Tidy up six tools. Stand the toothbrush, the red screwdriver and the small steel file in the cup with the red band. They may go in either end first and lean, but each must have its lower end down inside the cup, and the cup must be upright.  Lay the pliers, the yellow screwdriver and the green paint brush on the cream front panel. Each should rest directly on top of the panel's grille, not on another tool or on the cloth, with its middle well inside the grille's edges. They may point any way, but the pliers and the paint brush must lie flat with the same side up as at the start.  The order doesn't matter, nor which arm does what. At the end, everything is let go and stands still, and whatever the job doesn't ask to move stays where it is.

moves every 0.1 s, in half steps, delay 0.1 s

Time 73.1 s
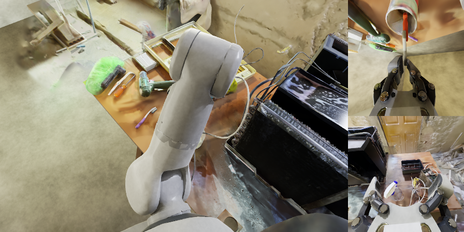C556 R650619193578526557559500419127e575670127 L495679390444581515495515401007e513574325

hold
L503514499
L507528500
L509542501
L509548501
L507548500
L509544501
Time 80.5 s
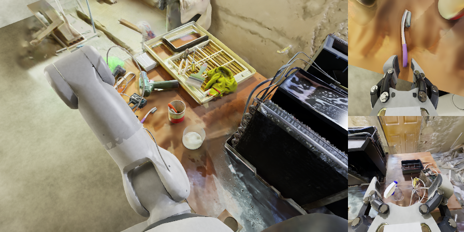C556 R650619193578526557559500419127e575670127 L460715384526582551583508445030e450587331

L500508500
L500504500500498500469
L498502499500498500469
L501500498501500498483
L501500498500500500489
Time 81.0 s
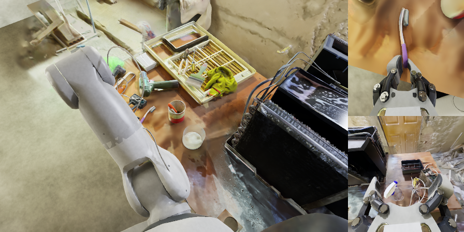C556 R650619193578526557559500419127e575670127 L459717384526582552584508446011e450588332

L501502498498500499489
L501500498498500499489
L501490498
L500480500
L499466502
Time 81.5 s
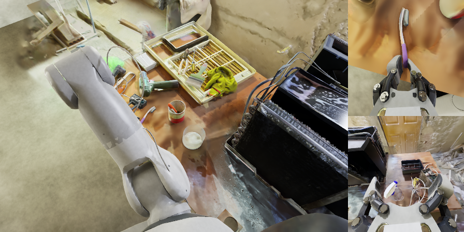C556 R650619193578526557559500419127e575670127 L459716384526582551584507446011e450587331

L499458502
L499460502
L502466501
L502480501
L500492500
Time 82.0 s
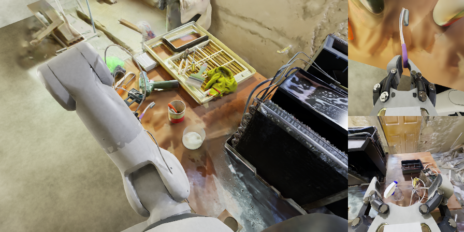C556 R650619193578526557559500419127e575670127 L459707384526582551584507446011e451581325

hold
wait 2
L505472503498504503490
L512448507494510506490
L523430516488516512490
L529426517485522517490
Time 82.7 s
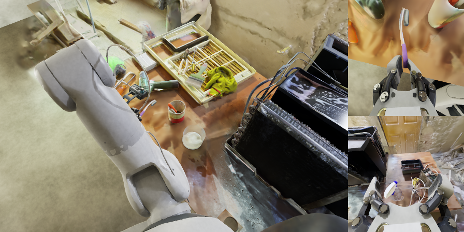C556 R650619193578526557559500419127e575670127 L461701384526585546581507442011e455576321

L534420525486526520490
L536424526485526521490
L536430526487526522490
L535438523487526522490e542482492
L533448519486526524490e539488500
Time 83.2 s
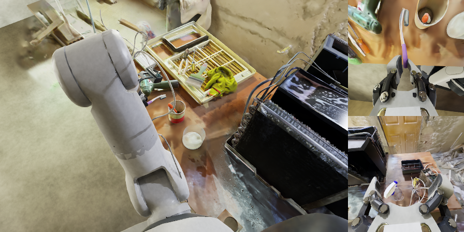C556 R650619193578526557559500419127e575670127 L469683387517595526565509424011e469567316

L534452520488526525490
L534460518489524526490
L532464517488524528490
L530470513490524529490
L529474515492524530490e534502513
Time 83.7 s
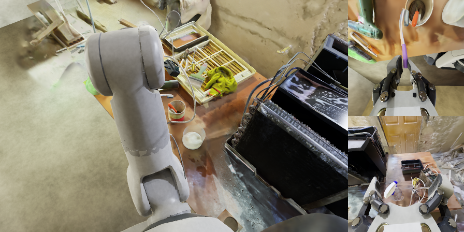C556 R650619193578526557559500419127e575670127 L477673390498599511544511411011e481565318

L529478510492522530490e529504515
L535482511491522527490
L532486509493522528490
L529486510496522530490
L527486509495522532490e535508511
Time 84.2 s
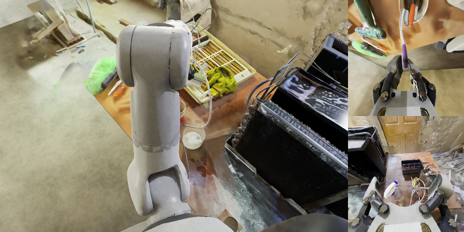C556 R650619193578526557559500419127e575670127 L483669391473596507523513403011e491566321

L525488508496520530490e525510512
L522496506498512515490
L516498505501512514490
L513496505502512517490
L515496502501510514490e508506507
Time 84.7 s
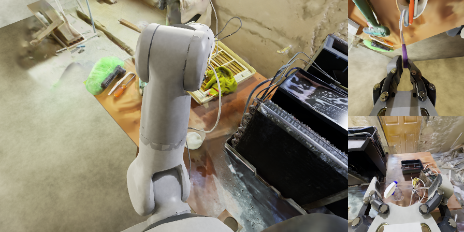C556 R650619193578526557559500419127e575670127 L488666393455589510506514401011e499568323

L512498503499508513490e501506510
L515502502500510512490
L512500503501508510490
L508504502499506509490
L508506502499506509490e500508512
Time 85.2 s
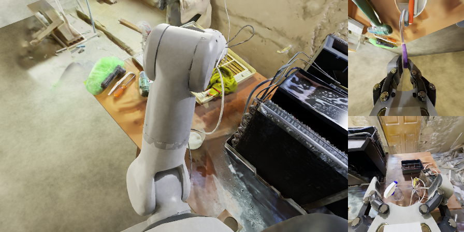C556 R650619193578526557559500419127e575670127 L490666393446583514497515401011e502569324

L505504503501504505490e495504509
L506504501
hold
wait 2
L503518502
L507534504
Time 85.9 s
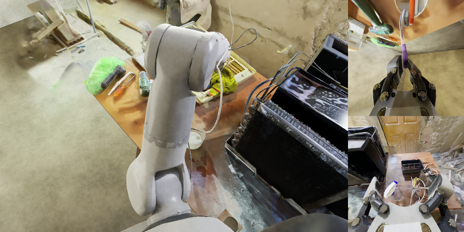C556 R650619193578526557559500419127e575670127 L491667394443581516494515401011e502570325

L508552502
L508558502
L503540502e495520527
L503532502e492518525
L507534504
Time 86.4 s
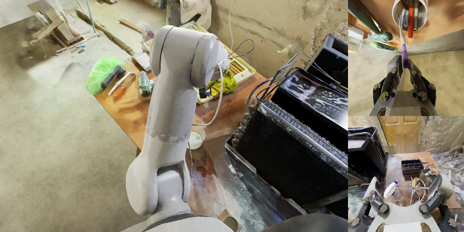C556 R650619193578526557559500419127e575670127 L493678395443581516494515401011e504575331

L503534502
L502520501
L502516501
L502518504
L502518501
